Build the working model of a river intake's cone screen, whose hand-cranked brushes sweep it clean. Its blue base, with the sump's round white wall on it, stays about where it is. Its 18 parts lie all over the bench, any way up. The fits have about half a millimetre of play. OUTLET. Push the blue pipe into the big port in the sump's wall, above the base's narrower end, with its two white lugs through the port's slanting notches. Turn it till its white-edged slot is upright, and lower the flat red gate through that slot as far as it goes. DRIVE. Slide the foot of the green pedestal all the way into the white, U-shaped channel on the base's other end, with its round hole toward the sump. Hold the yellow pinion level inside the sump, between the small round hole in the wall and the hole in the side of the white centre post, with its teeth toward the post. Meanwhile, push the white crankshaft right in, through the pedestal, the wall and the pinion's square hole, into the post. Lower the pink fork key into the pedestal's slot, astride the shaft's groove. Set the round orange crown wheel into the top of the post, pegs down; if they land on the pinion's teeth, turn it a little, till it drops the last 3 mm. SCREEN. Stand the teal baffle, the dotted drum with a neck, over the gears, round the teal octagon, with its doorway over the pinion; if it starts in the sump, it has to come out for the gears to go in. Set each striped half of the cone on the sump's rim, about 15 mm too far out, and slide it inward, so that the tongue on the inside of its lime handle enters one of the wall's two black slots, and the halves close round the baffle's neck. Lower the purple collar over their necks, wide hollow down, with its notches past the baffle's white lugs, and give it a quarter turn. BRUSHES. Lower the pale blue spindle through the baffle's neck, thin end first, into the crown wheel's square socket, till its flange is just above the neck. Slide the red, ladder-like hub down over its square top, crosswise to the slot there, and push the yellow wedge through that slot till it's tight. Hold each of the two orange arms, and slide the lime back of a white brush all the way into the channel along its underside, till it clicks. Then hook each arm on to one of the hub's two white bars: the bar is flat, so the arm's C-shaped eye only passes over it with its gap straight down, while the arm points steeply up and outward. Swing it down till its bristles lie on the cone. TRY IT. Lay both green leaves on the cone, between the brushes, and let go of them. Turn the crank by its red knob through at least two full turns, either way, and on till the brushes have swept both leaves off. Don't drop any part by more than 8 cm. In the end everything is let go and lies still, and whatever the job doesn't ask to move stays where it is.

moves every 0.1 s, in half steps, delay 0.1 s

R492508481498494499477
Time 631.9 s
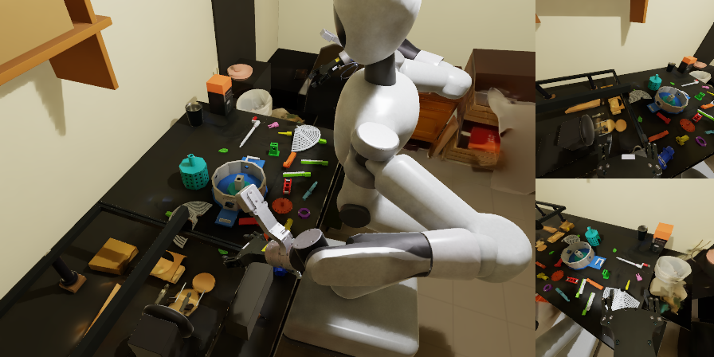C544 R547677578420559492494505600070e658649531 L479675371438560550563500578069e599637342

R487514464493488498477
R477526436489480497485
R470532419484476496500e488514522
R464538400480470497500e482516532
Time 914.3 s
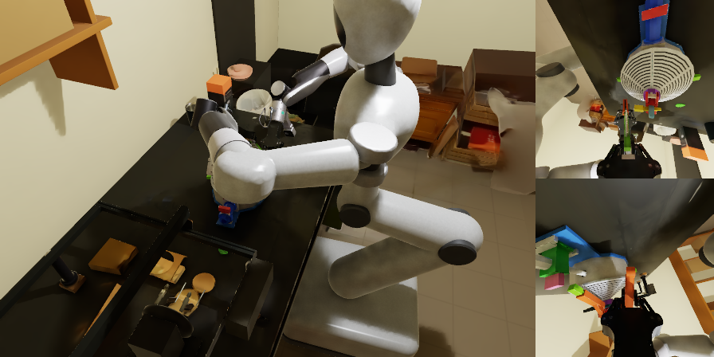C544 R501712497480565427586476455019e583648579 L487684488548573549415525546014e487621385

L510520505
L510520505e498498509
L509520503e498498509
L509518503
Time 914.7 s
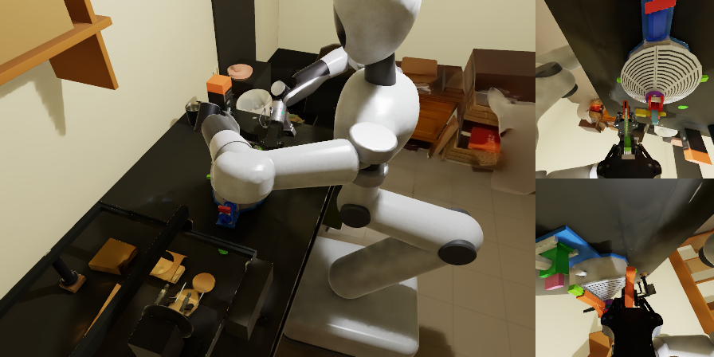C544 R501713497480565427586476455019e583648579 L489688489548573549415525546014e487622386

L509518503
L510522505
R498496499 L512524505
R499494496 L514526504
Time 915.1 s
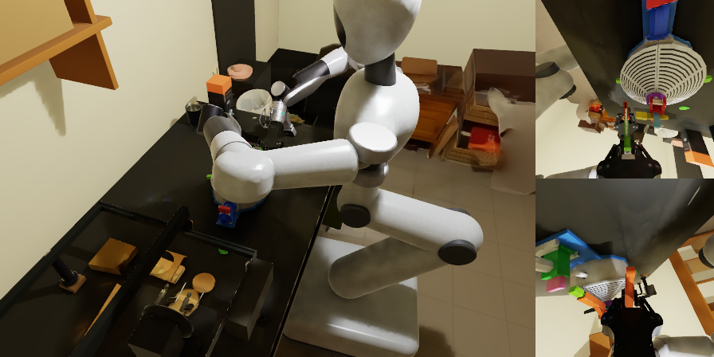C544 R502714497480566427585475454019e584648579 L490690490547573549414525546013e486623387

R498490494 L514526504
R498490494 L513526502
L509520503
L510520505
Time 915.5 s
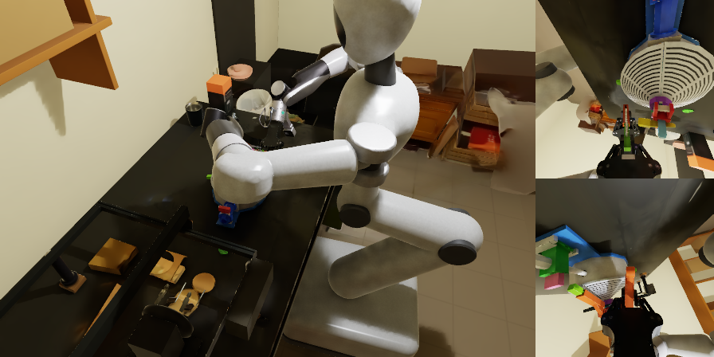C544 R501712497480565427586476455019e584648579 L492694491548573549415525546014e486625388

L510520505
L509522503
L509520503
L507514502
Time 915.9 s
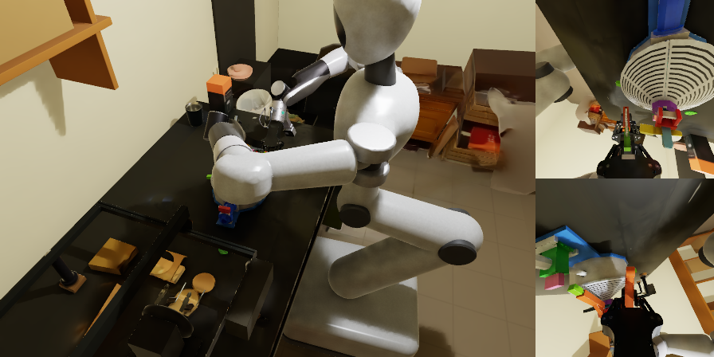C544 R501712497480565427586475455019e584648579 L494697493548573549415525545014e486627389

L507514502
L507516502
L507518504
L507516502
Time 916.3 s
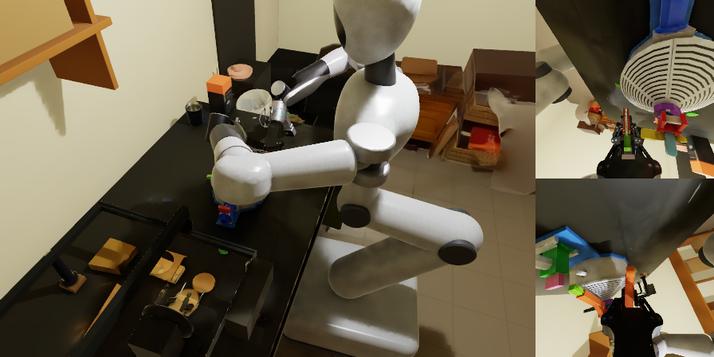C544 R501712497480565427586475455019e584648579 L495699493548573549415525545014e486628389

L507516502
L507516502
L507514502
L506512500
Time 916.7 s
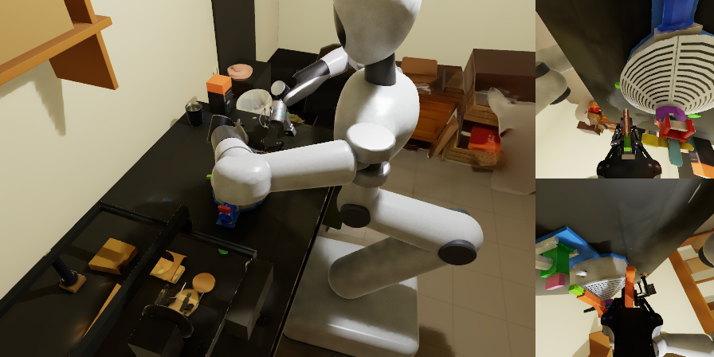C544 R501712497480565427586475455019e584648579 L496701494548573549415526545014e486629390

L504512501
L506512500
L506512500
L507514502
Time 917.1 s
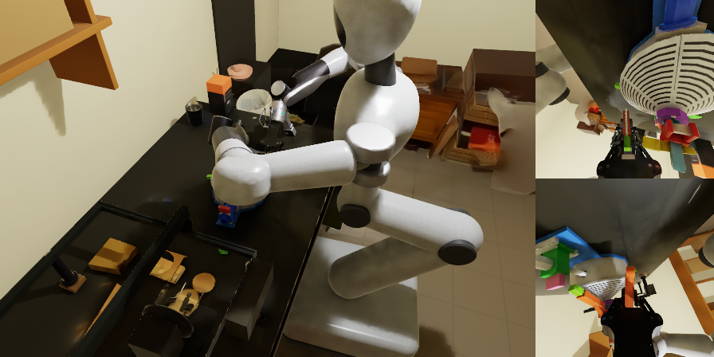C544 R502713497480565427586475455019e584648579 L496702494548573549415526545014e486629390

L507514502
R497496497 L506514500
R497494497 L506514500
R496494495 L509516502
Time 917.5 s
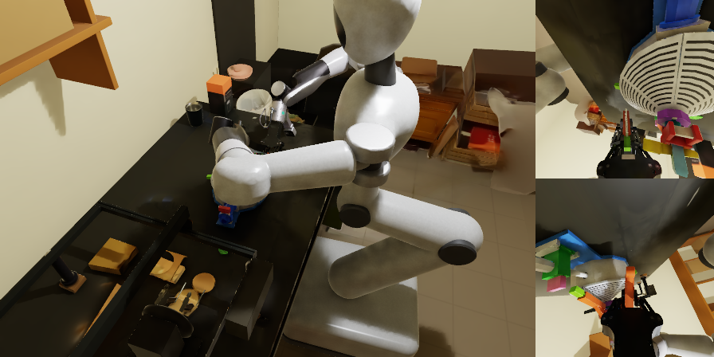C544 R502713497480566427585475454019e584648579 L496703495548573550414525545014e486630391

R498492494 L511518501
R498492492 L511518501
R496490493 L510516499
R495488491 L508514500
